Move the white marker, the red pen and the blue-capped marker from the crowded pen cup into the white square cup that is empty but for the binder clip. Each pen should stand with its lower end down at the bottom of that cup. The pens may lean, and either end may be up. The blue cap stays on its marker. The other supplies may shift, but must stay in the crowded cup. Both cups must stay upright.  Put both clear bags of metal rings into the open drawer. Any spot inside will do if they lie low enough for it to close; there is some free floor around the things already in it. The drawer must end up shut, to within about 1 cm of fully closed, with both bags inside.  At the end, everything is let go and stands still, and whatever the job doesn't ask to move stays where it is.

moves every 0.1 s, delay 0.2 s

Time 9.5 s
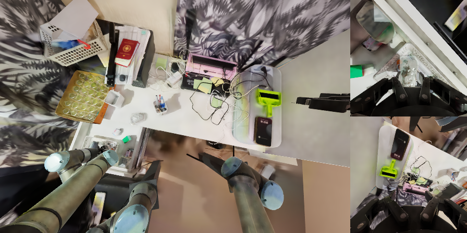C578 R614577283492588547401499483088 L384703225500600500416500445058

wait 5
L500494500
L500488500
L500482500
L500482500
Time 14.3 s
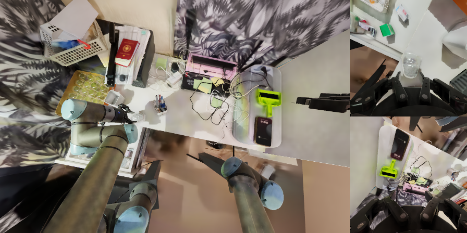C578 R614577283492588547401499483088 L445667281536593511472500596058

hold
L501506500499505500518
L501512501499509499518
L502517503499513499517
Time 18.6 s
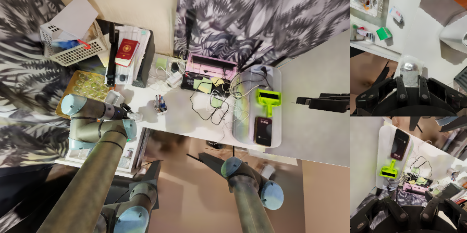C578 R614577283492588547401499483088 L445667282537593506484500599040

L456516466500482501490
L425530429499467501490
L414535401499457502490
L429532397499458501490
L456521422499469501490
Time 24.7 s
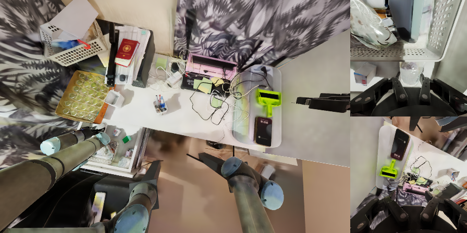C578 R614577283492588547401499483088 L369710268508593537402500521058

L498483494
L499488496
L499488496
L499487495
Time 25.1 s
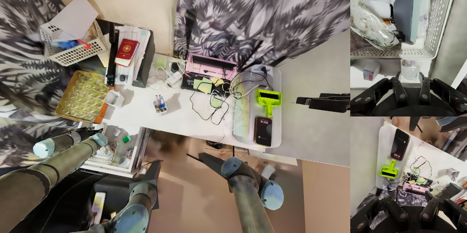C578 R614577283492588547401499483088 L368704266508593537402500521058

L499483494
L498484494
L499484494
L499488495
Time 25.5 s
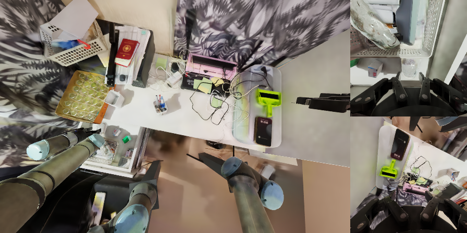C578 R614577283492588547401499483088 L368700265508593537402500521058

L500493498
hold
hold
hold
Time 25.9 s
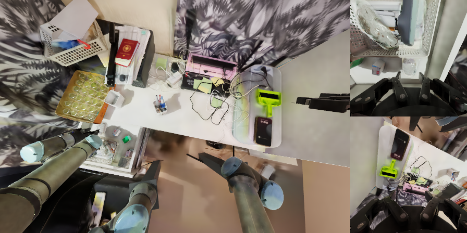C578 R614577283492588547401499483088 L368696263508593537402500521058

L498497495500498500500
L496492482499492497500
L492485462498483494500
L491479443497474490500
L493474427496467488500
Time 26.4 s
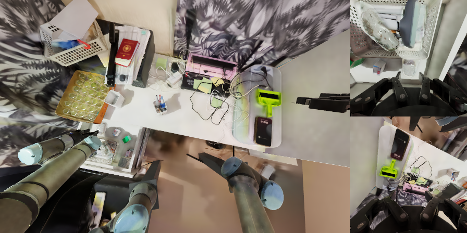C578 R614577283492588547401499483088 L366694258508593537401504512058

L498472415495461485500
L505471408495457484500
L514474406496455483500
L523477408496454483500
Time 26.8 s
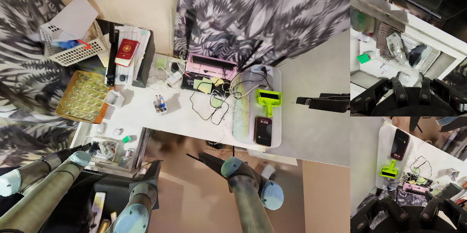C578 R614577283492588547401499483088 L365685233507593535405518473058

L530481414497455483500
L534484423497457483500
L536489434498462485500
L533492448498468487500
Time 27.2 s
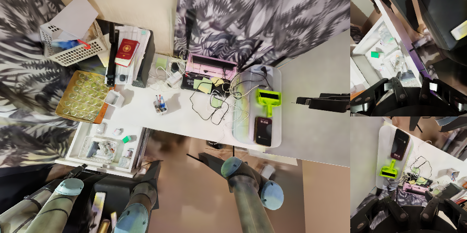C578 R614577283492588547401499483088 L376676198507593536447534423058

L528496462499476491500
L518498477499485494500
L509500490500493497500
L502500497
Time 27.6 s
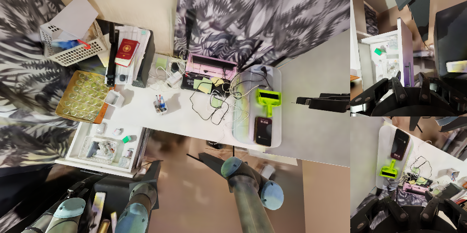C578 R614577283492588547401499483088 L385674183508593536477537410058

hold
hold
hold
R500500500500500500460 L501507500500500500460
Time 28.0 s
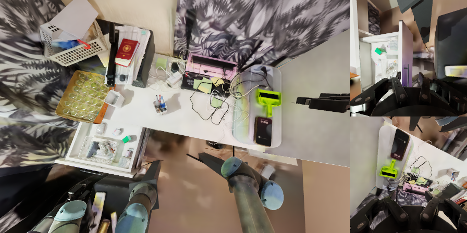C578 R614577283492588547401499483088 L386674182508593537482538409058

R500500500500500500460 L501512500500500500460
R500500500500500500460 L501517501500500500460
R500500500500500500460 L500517501500500500462
R500500500500500500472 L501518501500500500478
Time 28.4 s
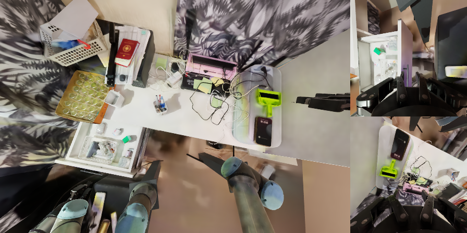C578 R614577283492588547401499483056 L386677182508593537481538409022

R500500500500500500482 L501517500500500500485
L501514500
L500514501
L500515501
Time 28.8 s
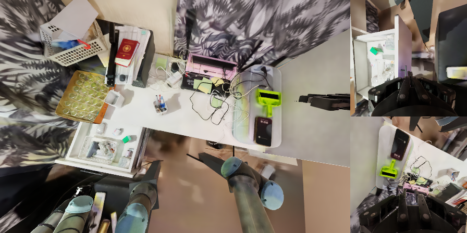C578 R614577283492588547401499483028 L387683182507593537481538409000

L501517501
L501517501
L501517501
L501517501
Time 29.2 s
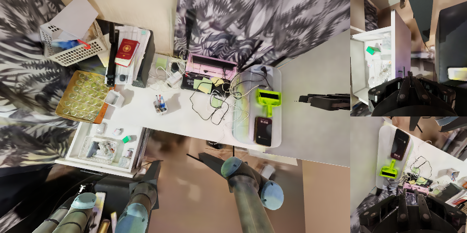C578 R614577283492588547401499483028 L386688182507593537482538409000

L501515500
L501514502
L501514504
L502511509
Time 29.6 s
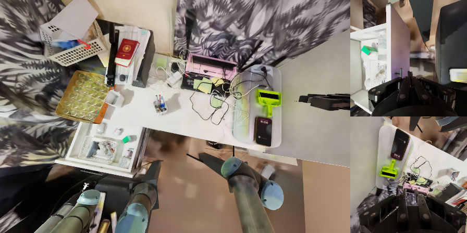C578 R614577283492588547401499483028 L387694182507593537481538409000

L503508512
L504503515
L504502515
L504500516
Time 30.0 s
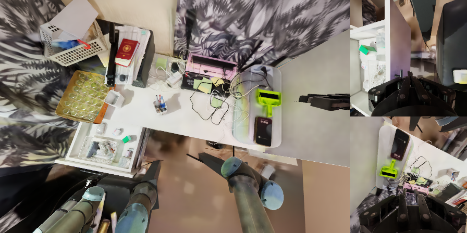C578 R614577283492588547401499483028 L387697185507593537482538409000

L504501516
L504500517
L504500517
L504500517
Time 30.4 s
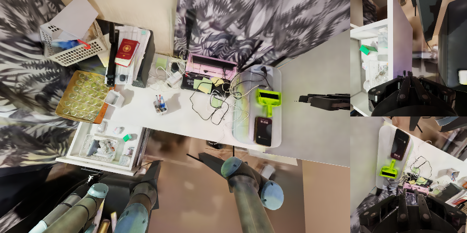C578 R614577283492588547401499483028 L389697192507593537482538409000

L504500517
L503501511
L503500511
L503501512
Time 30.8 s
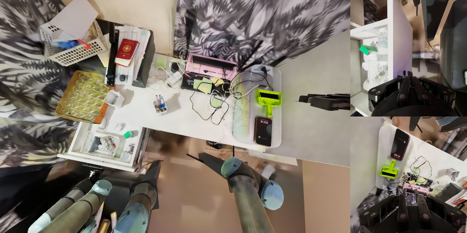C578 R614577283492588547401499483028 L390697198507593537482538409000

L504500517
L504500517
L504500517
L504500517
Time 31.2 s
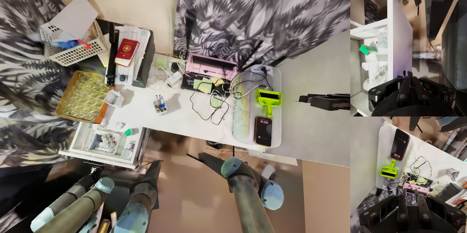C578 R614577283492588547401499483028 L391698202508593537482538409000

L504500517
L504500517
L503500512
L502500511
